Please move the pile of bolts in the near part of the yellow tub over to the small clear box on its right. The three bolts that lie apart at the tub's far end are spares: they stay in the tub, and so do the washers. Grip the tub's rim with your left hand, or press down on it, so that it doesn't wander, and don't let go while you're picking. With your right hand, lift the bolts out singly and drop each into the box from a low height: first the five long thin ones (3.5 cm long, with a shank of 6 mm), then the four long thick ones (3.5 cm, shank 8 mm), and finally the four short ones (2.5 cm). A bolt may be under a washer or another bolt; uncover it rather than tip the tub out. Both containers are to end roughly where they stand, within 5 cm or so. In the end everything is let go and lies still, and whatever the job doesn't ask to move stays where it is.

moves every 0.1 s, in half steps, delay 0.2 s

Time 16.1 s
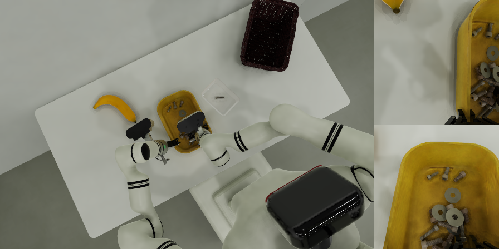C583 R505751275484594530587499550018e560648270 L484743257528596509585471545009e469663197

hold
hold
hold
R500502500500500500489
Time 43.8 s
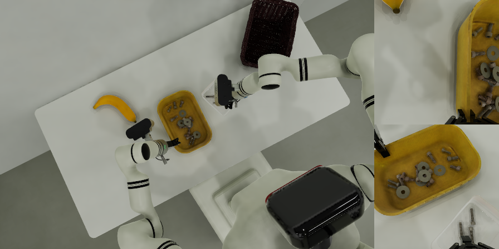C583 R529732299474596497501504600000e597634303 L484743257528596509585471545009e469663197

R428496407487512495500e424526470
R425498409487512495500e424528461
R429502412489512496500
R429500410489512496500
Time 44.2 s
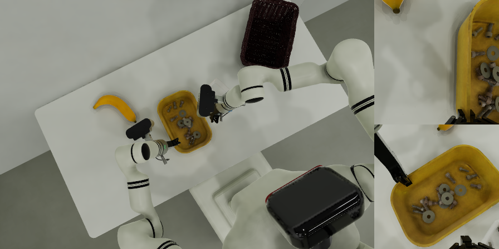C583 R515730282476597491511512599000e584634298 L484743257528596509585471545009e469663197

R431516412487512495500
R432532416487512495500
R452554440492508499500
R468568462496504499500
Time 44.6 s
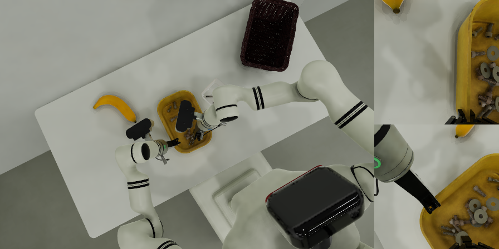C583 R499735264478596485522520596000e568640286 L484743257528596509585471545009e469663197

R487558483
R492536486
R495514493
R499504494
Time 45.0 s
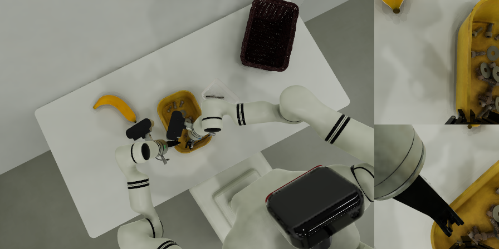C583 R496745261479596485523520595000e563645277 L484743257528596509585471545009e469663197

R499500496
R499500496
R499500496
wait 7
R500506498
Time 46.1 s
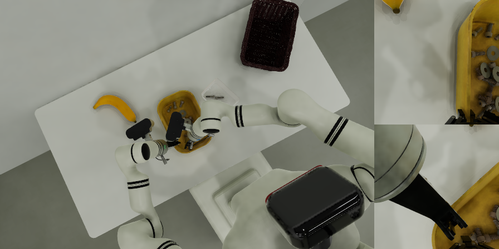C583 R496745260478596484523521595000e562646276 L484743257528596509585471545009e469663197

R498512498
R499514496
R497514495
R497514495
R497514495
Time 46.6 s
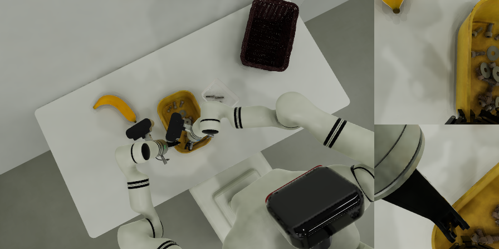C583 R496747260478596484523521595000e562647274 L484743257528596509585471545009e469663197

R499510496
R498508498
R498510500
R498508498
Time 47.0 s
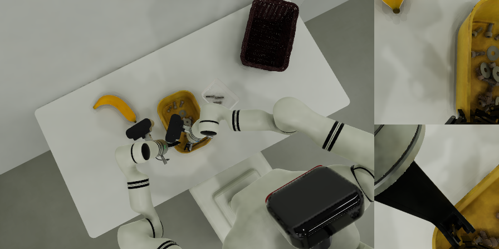C583 R495750259478596484523521595000e561648271 L484743257528596509585471545009e469663197

R498506500
R501502506
R506500511
R506500511
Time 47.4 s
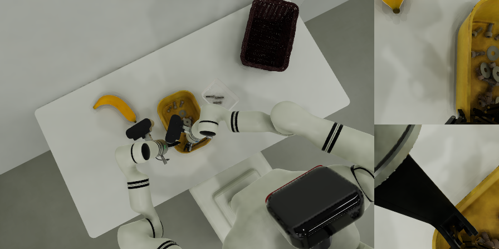C583 R495751259478596484523521595000e560647270 L484743257528596509585471545009e469663197

R508502512
R510502514
R508502514
R508502512
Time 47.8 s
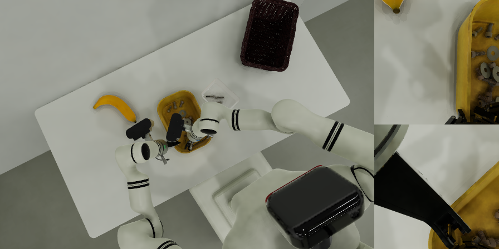C583 R496751261478596484523521595000e561647272 L484743257528596509585471545009e469663197

R510502514
R508502514
R506500513
R508500514
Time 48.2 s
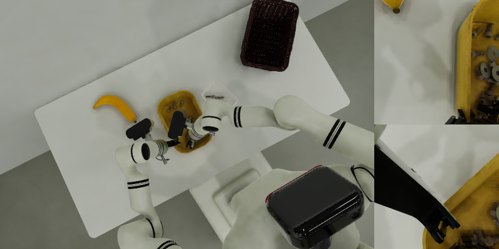C583 R498751262478596484523521595000e562647274 L484743257528596509585471545009e469663197

R508502514
R510502514
R510502514
R508502514
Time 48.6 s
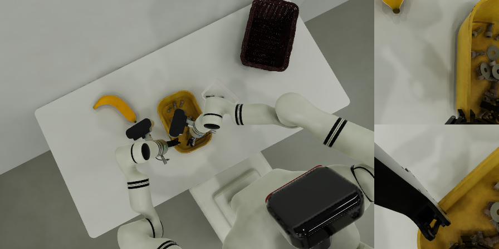C583 R499751264478596484523521595000e563647276 L484743257528596509585471545009e469663197

R508502512e502490513
R510502514e503490515
R506498513
R506500511
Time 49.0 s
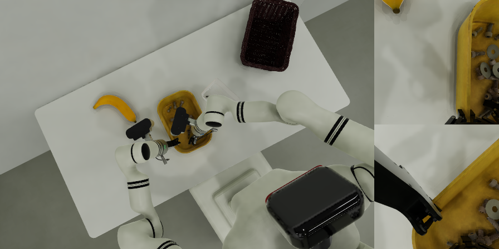C583 R500751266478596484523521595000e564646277 L484743257528596509585471545009e469663197

R510502514
R508502512
R508500512
R508500514
